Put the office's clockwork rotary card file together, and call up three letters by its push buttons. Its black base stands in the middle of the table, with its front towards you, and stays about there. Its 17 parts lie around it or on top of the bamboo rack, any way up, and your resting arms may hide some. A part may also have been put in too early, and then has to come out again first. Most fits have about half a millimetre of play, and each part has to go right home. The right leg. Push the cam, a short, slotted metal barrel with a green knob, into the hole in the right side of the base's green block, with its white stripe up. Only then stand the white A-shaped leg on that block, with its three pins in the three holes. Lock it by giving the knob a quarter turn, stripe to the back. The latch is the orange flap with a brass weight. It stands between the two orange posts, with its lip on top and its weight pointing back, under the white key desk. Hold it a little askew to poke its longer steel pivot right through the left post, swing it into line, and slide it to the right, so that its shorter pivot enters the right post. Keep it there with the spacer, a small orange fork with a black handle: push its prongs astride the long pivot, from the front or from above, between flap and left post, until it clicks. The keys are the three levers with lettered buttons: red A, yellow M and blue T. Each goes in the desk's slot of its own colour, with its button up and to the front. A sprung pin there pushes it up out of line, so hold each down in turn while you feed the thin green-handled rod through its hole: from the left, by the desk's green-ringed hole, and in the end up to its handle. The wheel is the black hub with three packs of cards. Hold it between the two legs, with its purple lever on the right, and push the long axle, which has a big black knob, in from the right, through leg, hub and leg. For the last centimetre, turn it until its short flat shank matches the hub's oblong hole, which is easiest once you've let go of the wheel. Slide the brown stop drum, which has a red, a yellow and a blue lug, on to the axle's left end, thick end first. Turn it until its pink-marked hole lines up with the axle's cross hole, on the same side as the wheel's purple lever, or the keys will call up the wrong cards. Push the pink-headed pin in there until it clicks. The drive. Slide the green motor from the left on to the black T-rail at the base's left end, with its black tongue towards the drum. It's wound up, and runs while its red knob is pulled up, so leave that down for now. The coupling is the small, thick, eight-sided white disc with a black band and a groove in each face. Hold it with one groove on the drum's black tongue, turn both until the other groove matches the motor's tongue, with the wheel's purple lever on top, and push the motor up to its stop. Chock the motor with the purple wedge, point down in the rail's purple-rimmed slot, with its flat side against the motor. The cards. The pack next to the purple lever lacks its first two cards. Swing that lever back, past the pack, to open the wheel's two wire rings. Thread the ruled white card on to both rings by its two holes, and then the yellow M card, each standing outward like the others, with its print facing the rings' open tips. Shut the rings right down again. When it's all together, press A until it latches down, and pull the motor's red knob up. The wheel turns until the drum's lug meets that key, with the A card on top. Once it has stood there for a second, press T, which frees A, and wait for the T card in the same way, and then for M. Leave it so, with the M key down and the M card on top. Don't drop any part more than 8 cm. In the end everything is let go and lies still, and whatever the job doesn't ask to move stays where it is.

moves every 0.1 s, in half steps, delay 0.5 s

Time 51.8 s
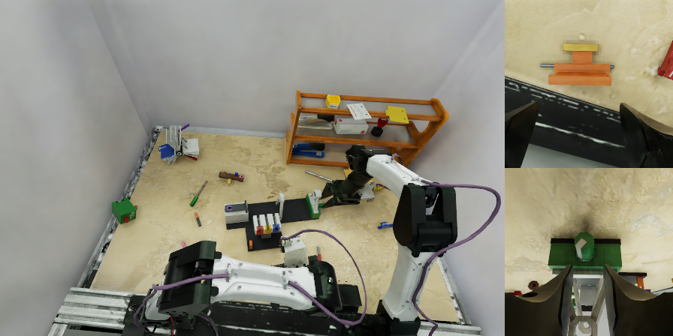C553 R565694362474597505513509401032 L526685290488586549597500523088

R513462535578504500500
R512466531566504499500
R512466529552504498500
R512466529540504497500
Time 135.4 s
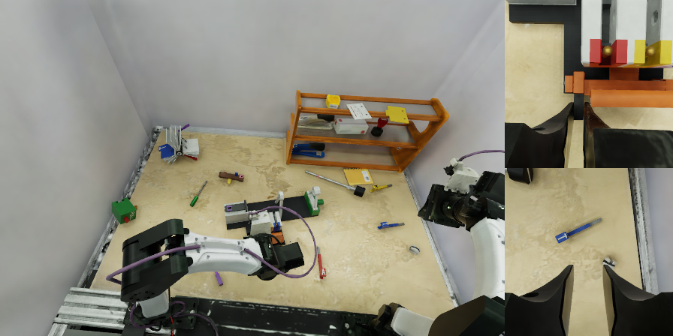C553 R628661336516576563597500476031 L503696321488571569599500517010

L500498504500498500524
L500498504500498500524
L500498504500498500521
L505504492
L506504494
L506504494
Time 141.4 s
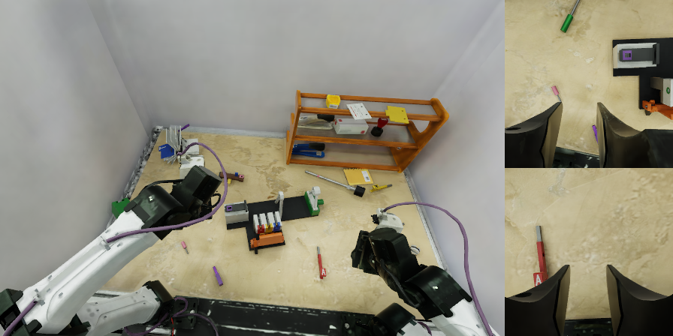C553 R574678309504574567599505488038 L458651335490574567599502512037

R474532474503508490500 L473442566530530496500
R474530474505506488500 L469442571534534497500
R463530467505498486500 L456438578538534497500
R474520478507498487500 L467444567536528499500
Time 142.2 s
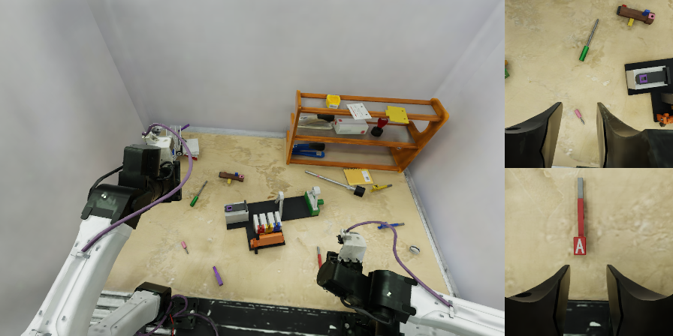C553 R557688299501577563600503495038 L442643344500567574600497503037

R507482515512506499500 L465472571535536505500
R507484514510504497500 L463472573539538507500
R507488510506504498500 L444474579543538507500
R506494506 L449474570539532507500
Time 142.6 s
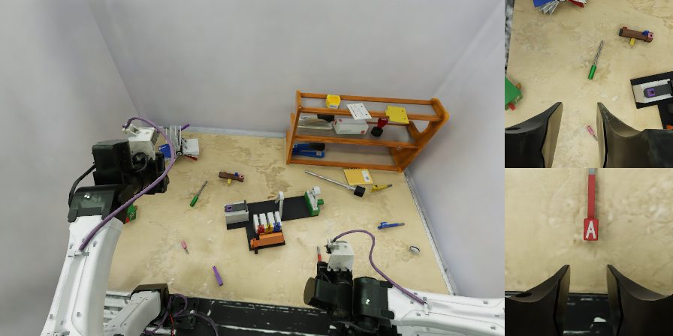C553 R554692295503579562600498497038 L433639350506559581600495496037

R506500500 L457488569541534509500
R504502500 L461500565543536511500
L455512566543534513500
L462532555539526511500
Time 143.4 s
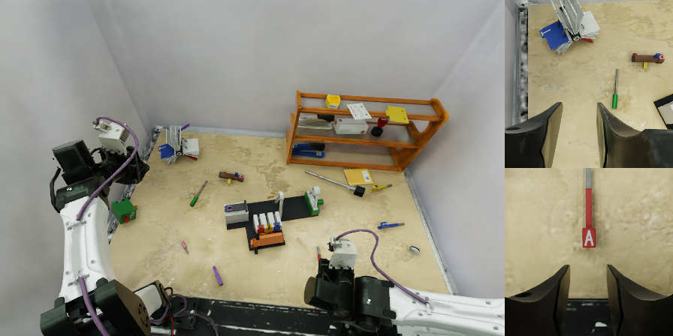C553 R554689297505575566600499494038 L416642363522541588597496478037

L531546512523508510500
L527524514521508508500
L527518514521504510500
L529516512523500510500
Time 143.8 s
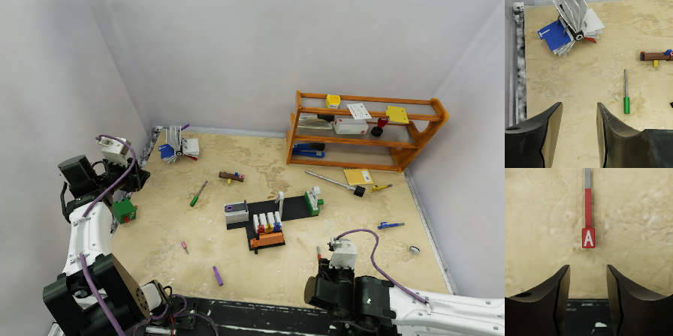C553 R555689297505575566600499494038 L414655366526535590596497473037

L541532507523500510500
L527516508521500508500
L523506514525498510500
L523504518527496510500
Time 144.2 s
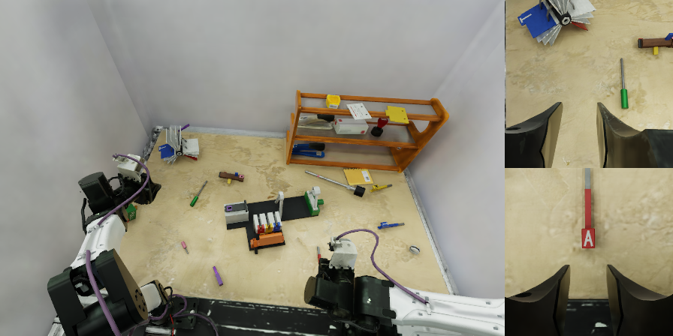C553 R555689297505575566600499494038 L419668364529534589595497470037

L537524511525498508500
L543538507521498506500
L537534509522498504500
L531520512525496506500
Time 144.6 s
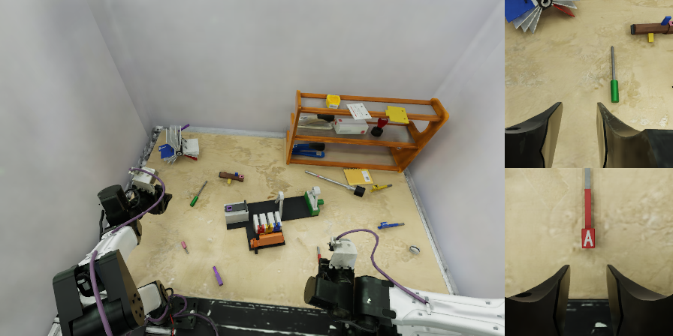C553 R555689297505575566600499494038 L426678361530534589595498469037

L525506516526496504500
L510480523529496506500
L504474524524498504500
L502474520518500505500
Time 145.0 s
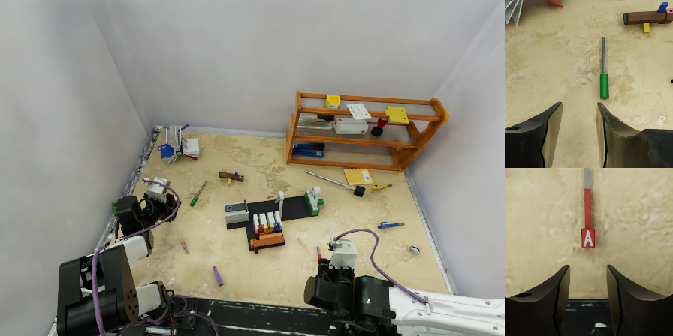C553 R555690297505575566600499494038 L433687359530533590595500468037

L507486512512502501500
L510498505506504502500
L510504503504504500500
L510502505504504500500
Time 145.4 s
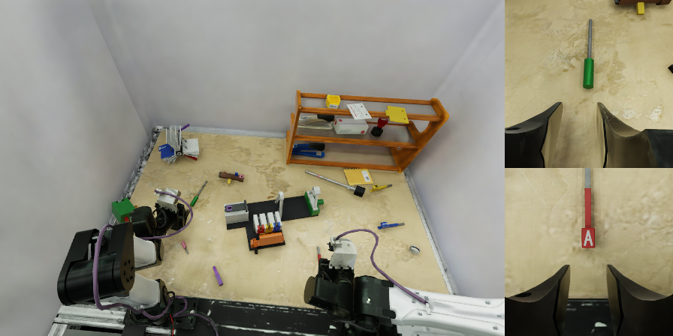C553 R555690297505575565600498494038 L438695357529532590595501469037

L510500505506504500500
L510498505506504500500
L509496507506504502500
L507490512508504501500
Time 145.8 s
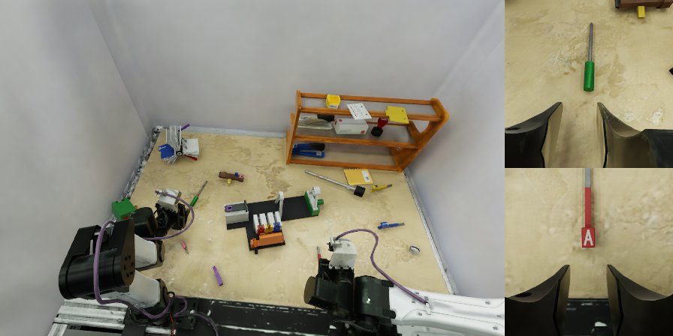C553 R555690297505576565600498494038 L439696357529532590595501469037

L503486514510502501500
L501486512510502501500
L501484514510502501500
L501482514510502501500
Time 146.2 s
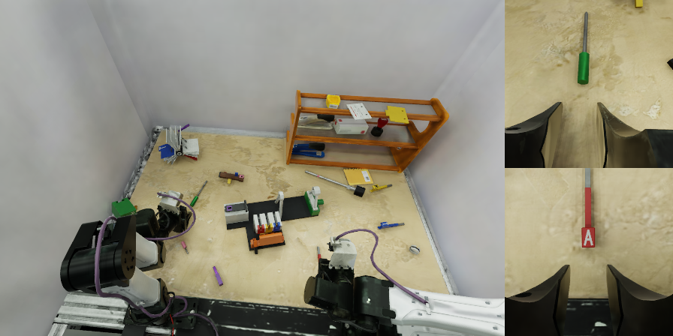C553 R555690297505576565600498494038 L440698356530534589595499468037

L501482514510502501500
L501484514510502501500
L503484512510502501500
L503486510508502501500
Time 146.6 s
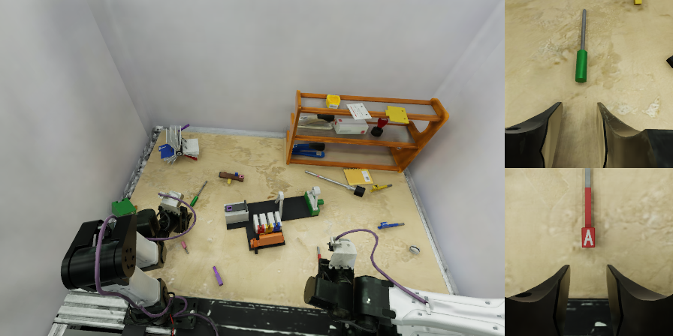C553 R555690297505576565600498494038 L441699355531535589595499468037

L503488508506502502500
L500492504
L500496502
hold
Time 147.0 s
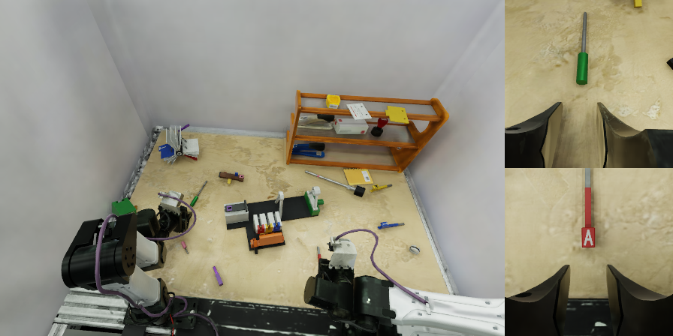C553 R555690297505576565600498494038 L440699356531533589595500468037

hold
L505502516
L508506531502498500500
L513514539
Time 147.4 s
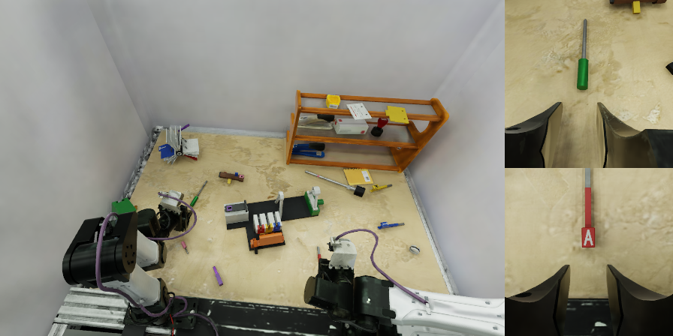C553 R555690297505576565600498494038 L441697357531531590594501467037

L509520537500496500500
L502516532
L498506530502494502500
L498504526502494502500
L498506522
L495508514
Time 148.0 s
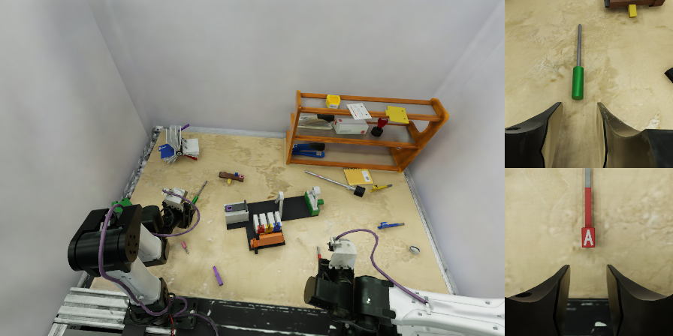C553 R555690297505576565600498494038 L443699360533531589594501465037

L495510514
L497510514
L499510518498496500500
L499510512
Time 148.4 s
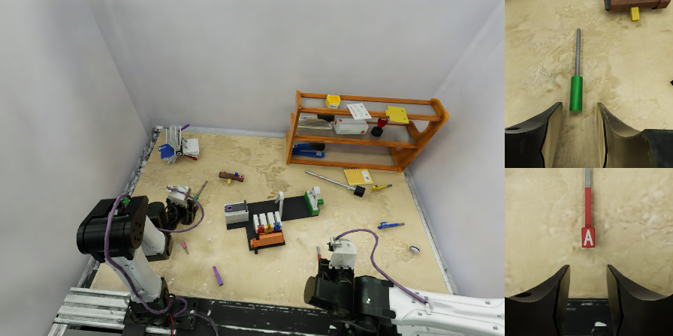C553 R555690297505576565600498494038 L445700365533531589594501465037

L494506506
L494508502
L494508500
L494508500
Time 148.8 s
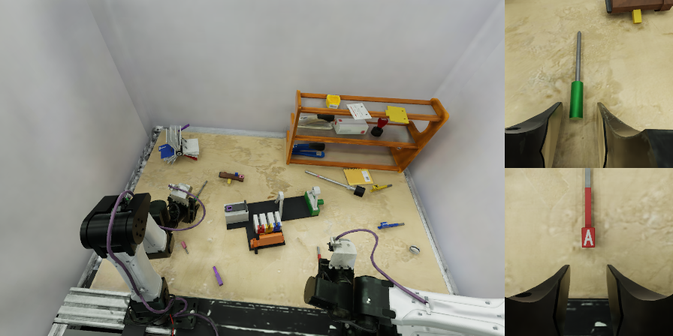C553 R555690297505576565600498494038 L445701366533531589594501465037

L494508500
L496508500
L496508500
L498506498
L498504498
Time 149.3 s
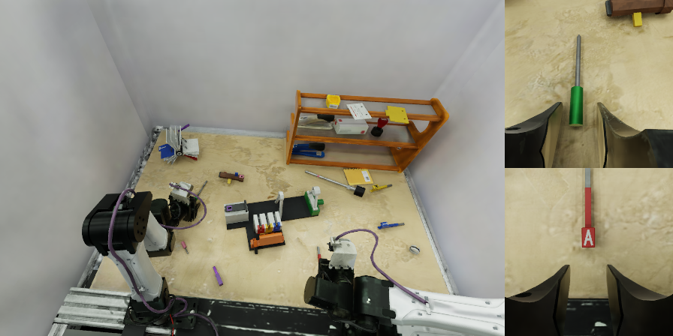C553 R555690297505576565600498494038 L446701368533530589594502465037

hold
hold
L500502498500500500464
L500502498500500500464
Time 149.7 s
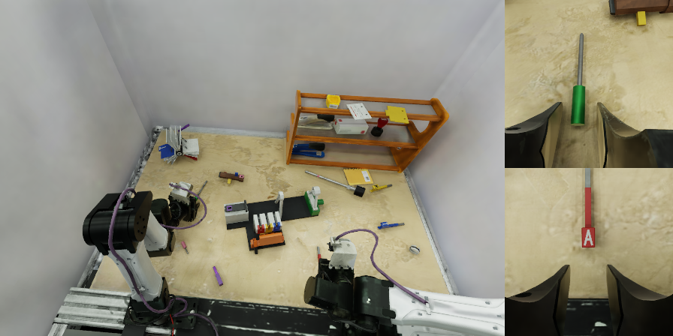C553 R555690297505576565600498494038 L445701368531531590594501467037

L500502498500500500475
L500502498500500500487
L500502498500500500487
L500502498500500500487
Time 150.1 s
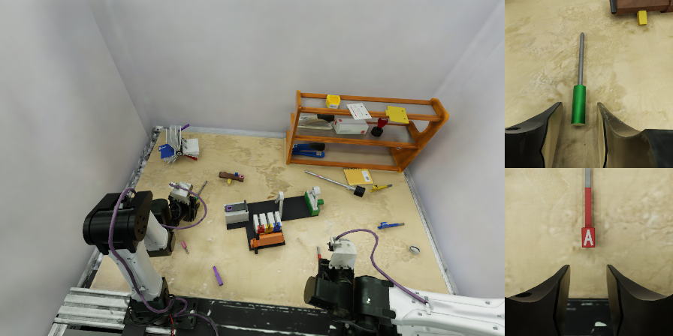C553 R555690297505576565600498494038 L445702368531531590594501467031

L500494494494500498490
L501484488490500499490
L499458492494500498490
L498434500502500500490
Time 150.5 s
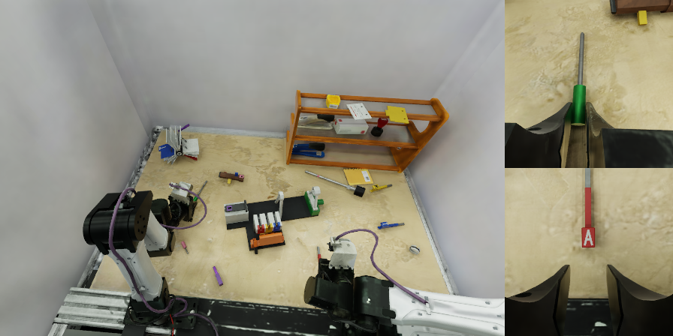C553 R555690297505576565600498494038 L445702368531531590594501467014

L498444504
L498466506
L500490502
L498494502
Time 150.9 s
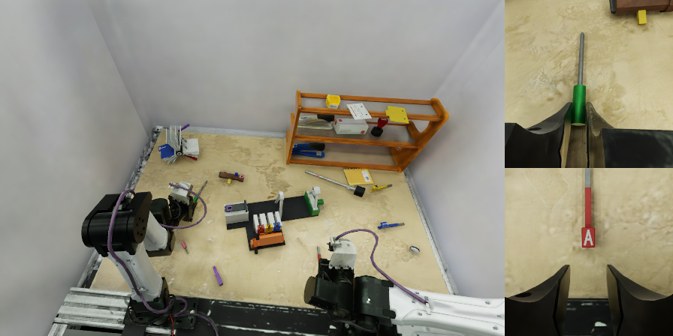C553 R555690297505576565600498494038 L445700367531533589594500467014

L498488506
L498486506
L499484508
L498484506
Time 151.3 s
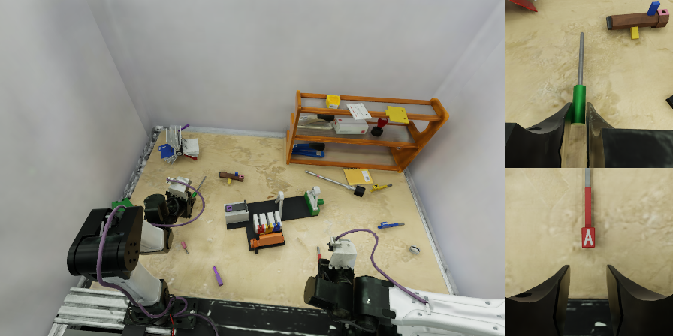C553 R555690297505576565600498494038 L445695367531532589594501467014

L498484506
L498488504
L500494502
hold
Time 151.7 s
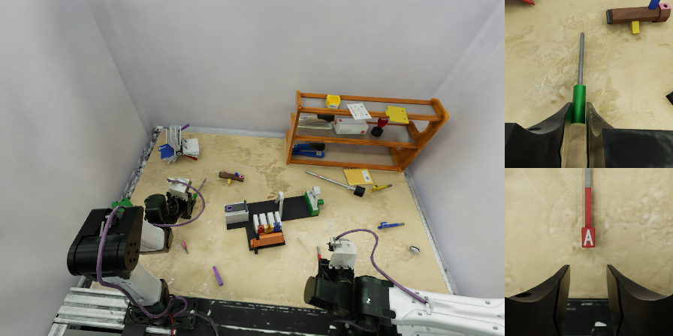C553 R555690297505576565600498494038 L445695367531533589594500467014

hold
hold
L516498479492516495490
L533492457485530491490
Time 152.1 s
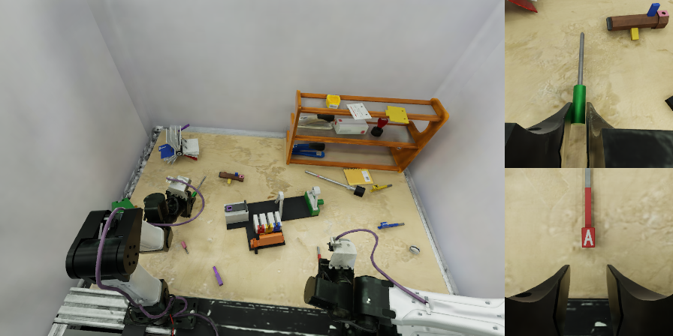C553 R555690297505576565600498494038 L445693368531531590594501467014

L547474438483544487490
L555460430483554487490
L558458421481560487490
L562462415479564488490
L561472411479564488490
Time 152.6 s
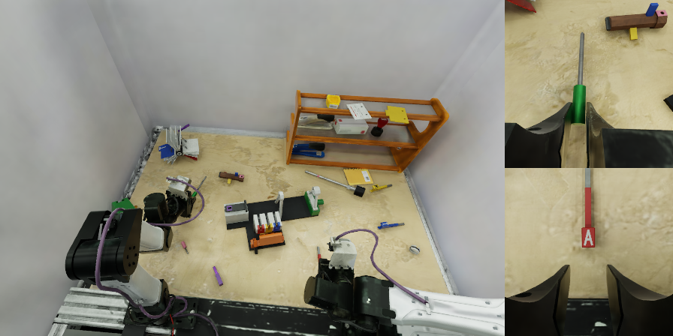C553 R555690297505576565600498494038 L446693366535533588593499463014

L561480409481564487490
L559492409483564485490
L557500409485564485490
L555510410487564485490
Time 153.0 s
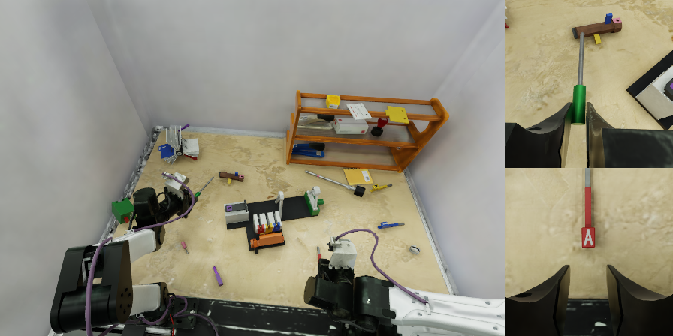C553 R555690297505576565600498494038 L452681360554531578583494444014

L555516410489564485490
L555526408487564483490
L553532408485560483490
L544526420487546483490
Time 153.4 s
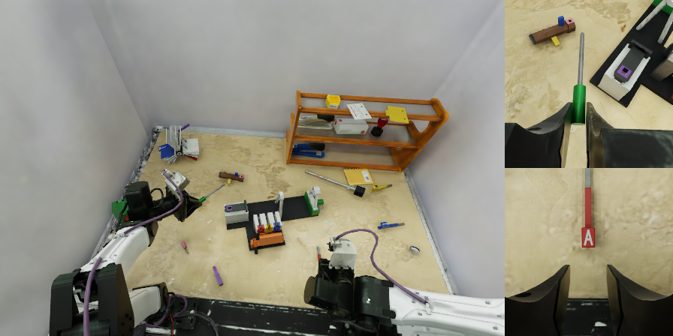C553 R555690297505576565600498494038 L458676351574532560565488425014

L547520428489542483490
L547514436490540481490
L540508451491534483490
L537506465489524483490
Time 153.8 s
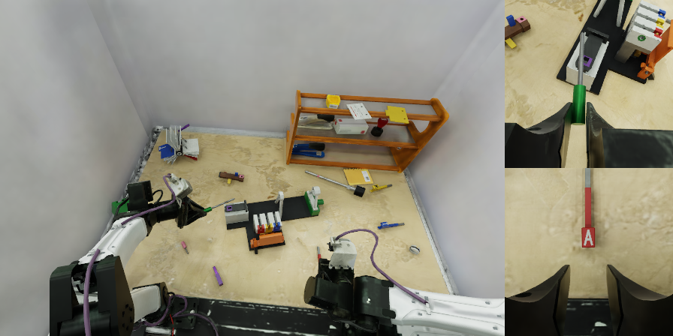C553 R555690297505576565600498494038 L463677343586532540547485413014

L536502475489516483490
L535496483491512483490
L533496487491510483490
L529496490489506485490
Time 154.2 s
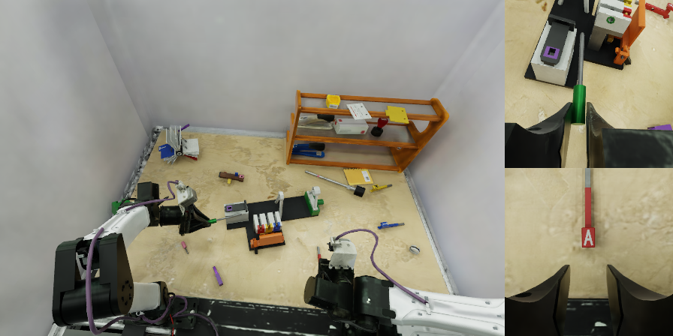C553 R555690297505576565600498494038 L468682336593532521528481406014

L529496488489506485490
L529498480489506485490
L528500472487506485490
L524502468487506487490
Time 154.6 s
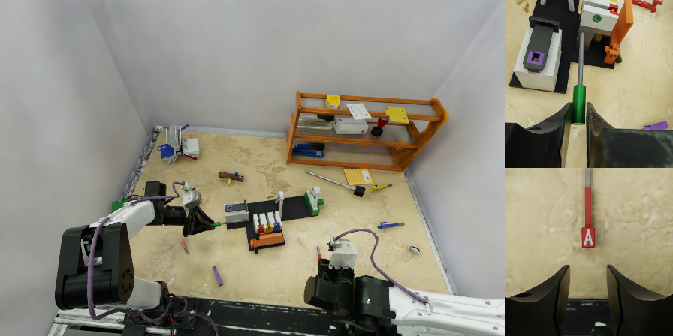C553 R555690297505576565600498494038 L470682335594531516522481404014

L520498470489506487490
L516496473491506487490
L514496473491506487490
L514498473489506487490
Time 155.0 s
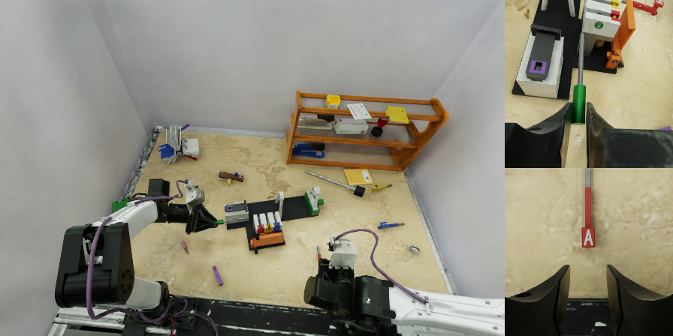C553 R555690297505576565600498494038 L473682336594530515521481404014

L514498473489506487490
L512498475489504489490
L510500479491504491490
L507500485492502495490
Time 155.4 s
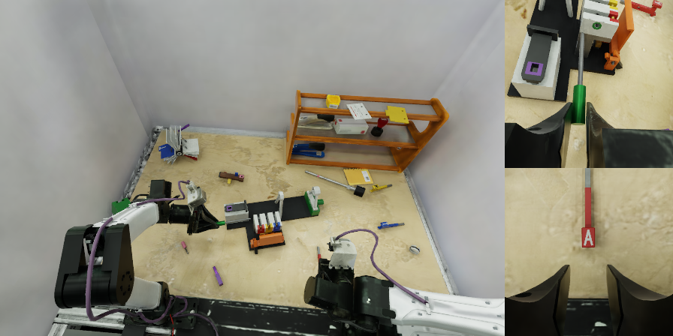C553 R555690297505576565600498494038 L473682336594530515521481404014

L504500494
L500500496
hold
hold
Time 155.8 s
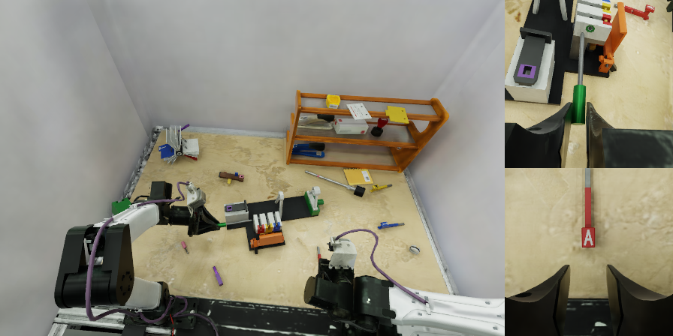C553 R555690297505576565600498494038 L475682334595527513519478404014

L498502502
L498502504
L498502504
L498502504
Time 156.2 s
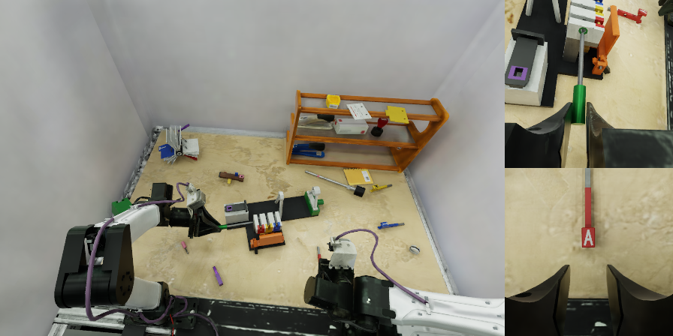C553 R555690297505576565600498494038 L475682332596525511517475405014

L498502504
L498502504
L498502504
L500502506
L503500508504498502490
L505500510
L507500508
L508500503
L508498501504500504490
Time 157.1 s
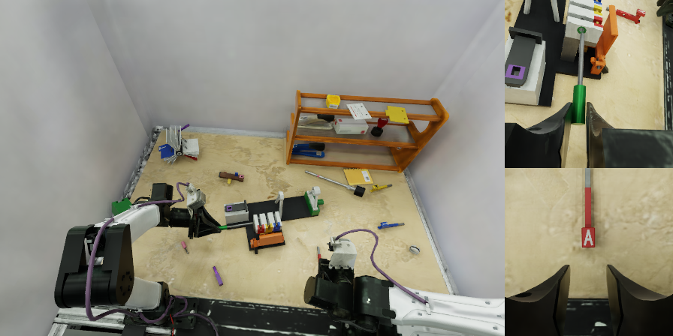C553 R555690297505576565600498494038 L475682332596525511517474405014

L508498501506502504490
L510496501510502505490
L510496501512504505490
L510498503512504505490
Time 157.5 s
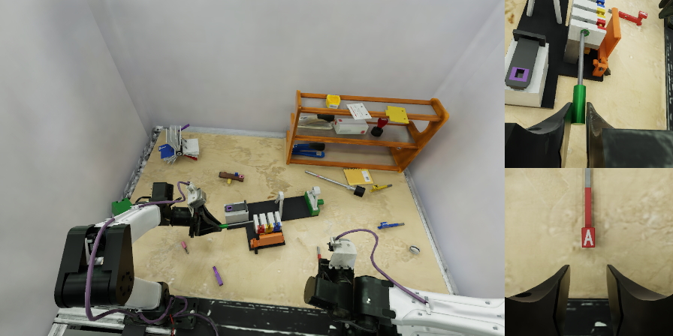C553 R555690297505576565600498494038 L476682333596525512518474405014

L508498503512504505490
L508498503512504503490
L510498503512504503490
L508498503512504503490
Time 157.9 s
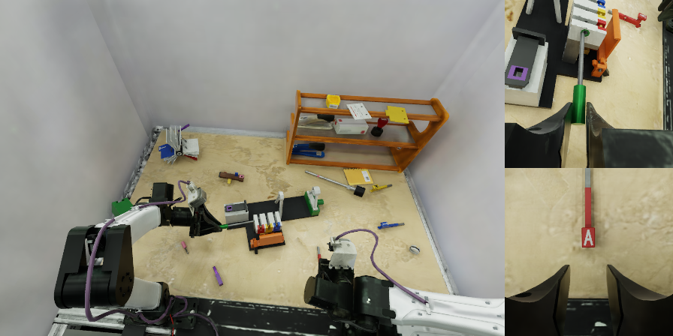C553 R555690297505576565600498494038 L476682333596525512519472406014

L508498503512504505490
L508498503514504505490
L508498503514504505490
L508498503514504505490
L508498503514504505490
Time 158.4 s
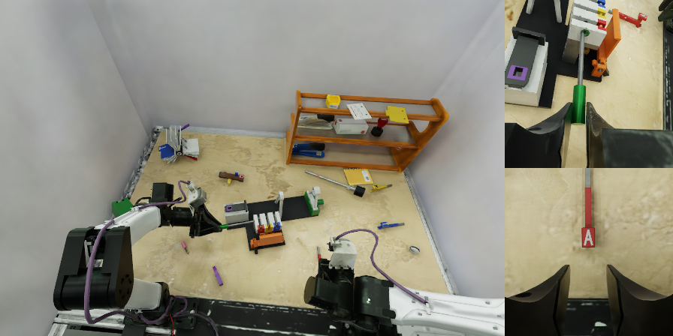C553 R555690297505576565600498494038 L476682333596525512519471406014

L508498503512504503490
L508498503512504503490
L502498498512506505490
L493498492512506505490
L490498495512504505490
L484496499510502505490
L488496505510500505490
L492496507508500503490
L498498506506500504490
L500496506506500504490
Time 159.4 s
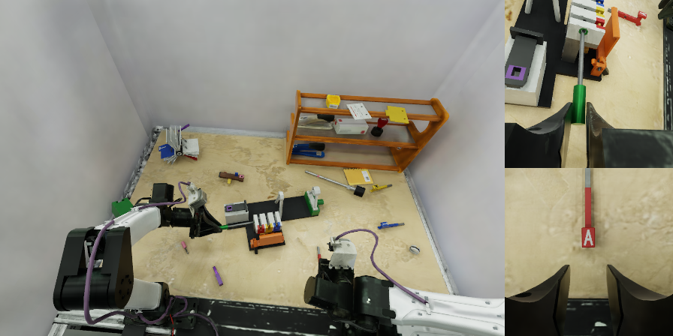C553 R555690297505576565600498494038 L476682332596526511518473405014

L500496506506500504490
L503496508506500504490
L505498508506500504490
L507498508506500504490
